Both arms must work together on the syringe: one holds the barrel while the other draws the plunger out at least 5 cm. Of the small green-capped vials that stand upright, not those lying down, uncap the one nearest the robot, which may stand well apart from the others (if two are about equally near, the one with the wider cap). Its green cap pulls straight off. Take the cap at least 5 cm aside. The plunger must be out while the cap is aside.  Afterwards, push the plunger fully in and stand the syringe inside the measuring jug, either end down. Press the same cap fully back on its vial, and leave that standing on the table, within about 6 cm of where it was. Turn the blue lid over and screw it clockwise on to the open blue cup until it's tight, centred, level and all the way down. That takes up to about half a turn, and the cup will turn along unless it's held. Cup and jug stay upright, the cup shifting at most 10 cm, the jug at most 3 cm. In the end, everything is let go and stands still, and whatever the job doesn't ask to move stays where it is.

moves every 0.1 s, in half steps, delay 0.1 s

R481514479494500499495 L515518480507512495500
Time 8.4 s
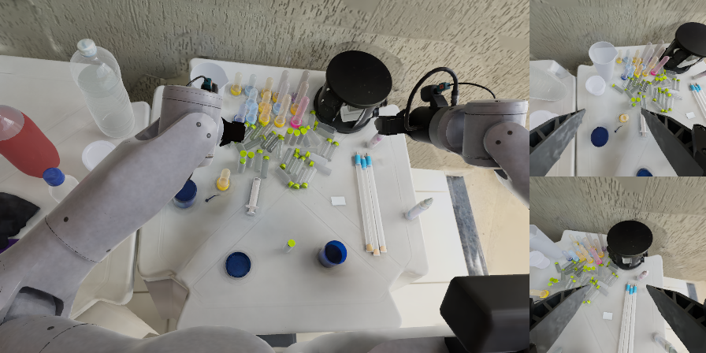C564 R589657356488580559598501519082e653615265 L493663346507584554599498489083e439620249

R465528458486498498495 L531536461512522492500
R439544431478496496489 L542562430514532488490e457450428
R427552419475496494492 L554572418519540485490e455434430
R415554415474496498488e465518541 L551588403516544489488
R417552415474496498491e464510545 L553586403516544487493
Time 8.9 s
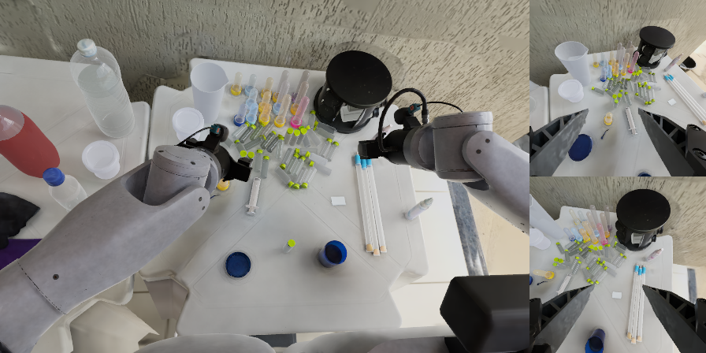C564 R576669339491591542598501518067e647620270 L507675332536569562590491458070e433614237

R425550418475494494487 L552586405518544487490
R419550417474494496491 L552588407518542487493
R417554413474496496487 L554586408517542485489
R419554413474496496491e449486564 L556584410517542485492
R426550421475496494488e441486563 L555584416519540485490
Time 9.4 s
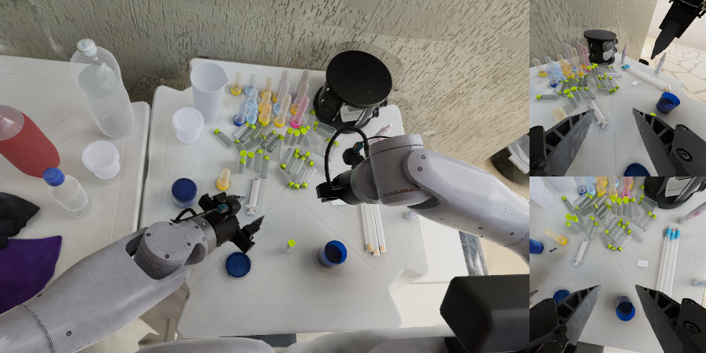C564 R557683316495598518598501520047e635624280 L522694310569549553563494423053e434616231

R427550425477496494491 L556582418519540485493
R438554435481494495490 L550580442514532488493
R447558442480496497494e445506527 L544574467510524489500
R471554467486498498500e465490527 L534556493507514493500
R492542497 L525546508502504498500
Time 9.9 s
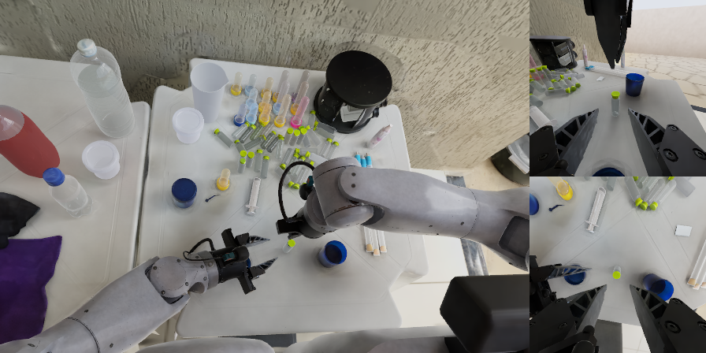C564 R544697300499600500597501522033e623625289 L534712297586535537540499408044e443630231

R501522504 L513522508
R500508498e495494507 L506506501
Re497492508
hold
hold
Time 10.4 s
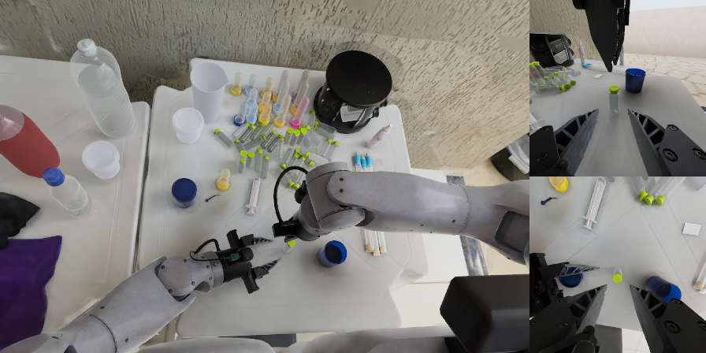C564 R544700301500600500597500523033e621624291 L536715298586535537540499408044e448635233

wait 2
R498510498 L510504504
R499518496 L519508507
R499528496e492488513 L530512513
R499534496e489484516 L534516516
R503528505 L532512514
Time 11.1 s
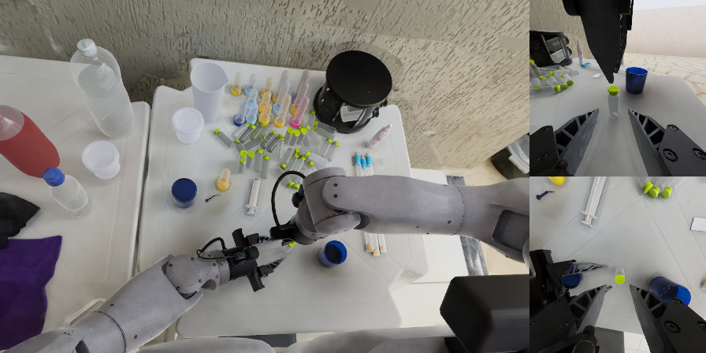C564 R543705300499600500597501523033e620623291 L541717300586535537539500408044e450637234

R502524502 L526510513
R500518500 L519508509
R501514496e492488511 L515506507
R500506498500500500467e494486513 L508502503500500500460
R503500505500500498467 L502500502500500500460
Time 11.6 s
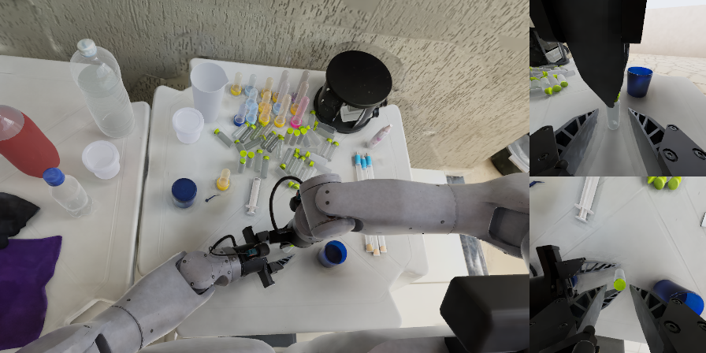C564 R544709300499600500597501522026e619622293 L546719302586534537539499408036e454640236

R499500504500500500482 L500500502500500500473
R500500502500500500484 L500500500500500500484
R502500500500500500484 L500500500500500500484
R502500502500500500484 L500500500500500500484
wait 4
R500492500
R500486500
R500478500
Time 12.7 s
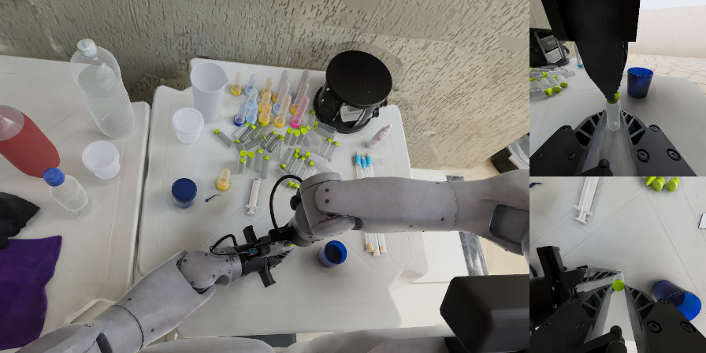C564 R544708300500600499597500522017e619620294 L546719302586534537539500408017e454640236

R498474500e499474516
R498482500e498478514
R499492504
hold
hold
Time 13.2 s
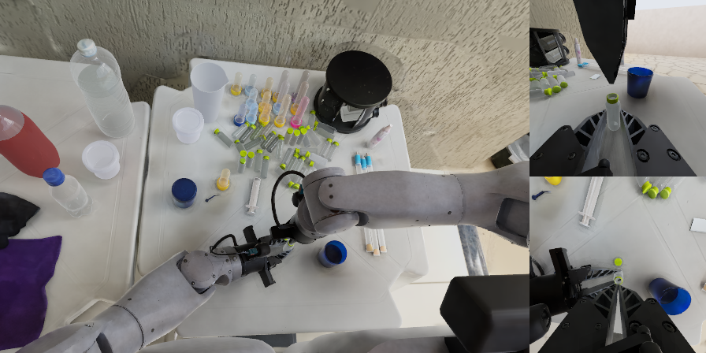C564 R544705301499600500598501522000e619617296 L546719302586534537539500408017e454640236

R500500500
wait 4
R500500498500500500532 L500500500500500500526
R500500500500500500532 L500500500500500500526
R500500500500500500522 L500500500500500500519
R500500500500500500505
hold
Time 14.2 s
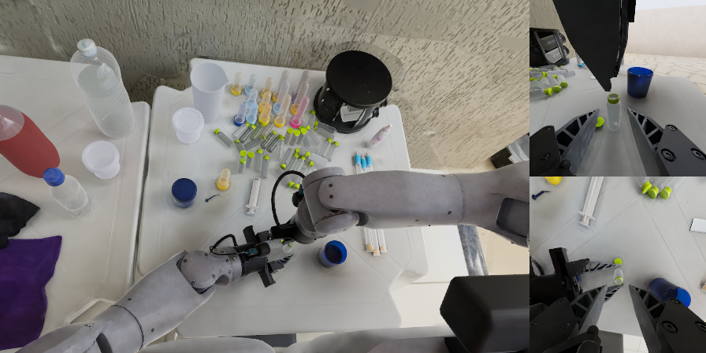C564 R544705301500600500598501522031e619617296 L546719302586534537539500408042e454640236

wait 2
R496504511492498499500 L487496494
R492506523485496495500 L472490487
R488518536485496495500 L457482481
R487532538485496495500 L447476479
R492542523490498496500e462500510 L449478479
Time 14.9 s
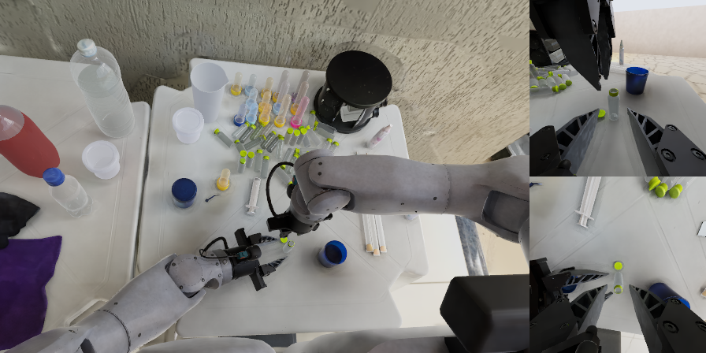C564 R543709306503599487597500526032e614618297 L538716299586534537539500408042e449636234

R493546507e473506504 L457482481
R500536500 L470486485
R500528498 L477490490
R498514498 L490492496
R498506498 L498496500
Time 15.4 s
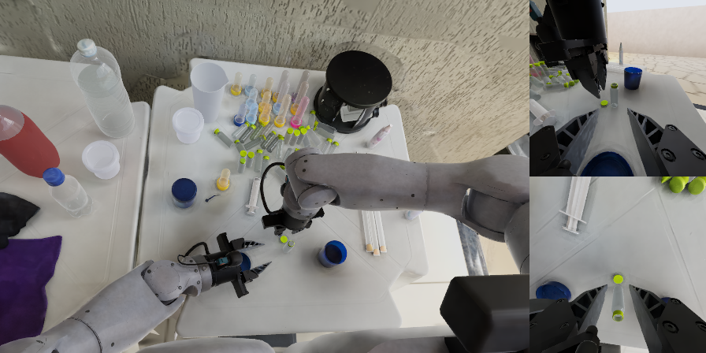C564 R542717307504599486597500526032e609619298 L530713295586535537539500408042e444631231

L502496500
L502496500
L502496500
L502496500
hold
hold
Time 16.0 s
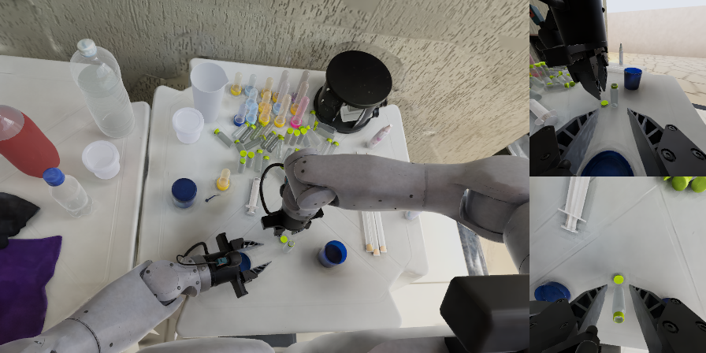C564 R542717307504599486597500526032e608620298 L530713295586534537539500408042e444630231

hold
R500512498
R501524496
R503528492
R503526492
R501518494
R501512496
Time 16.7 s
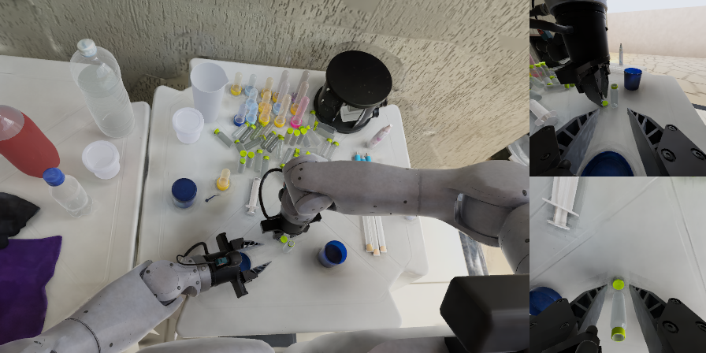C564 R542723306504599486597500526032e607622297 L530713295586534537539500408042e443630231

R500506498500500500468
R500502500500500500468
R500500500500500500482
R500500500500500500484
R500500500500500500484
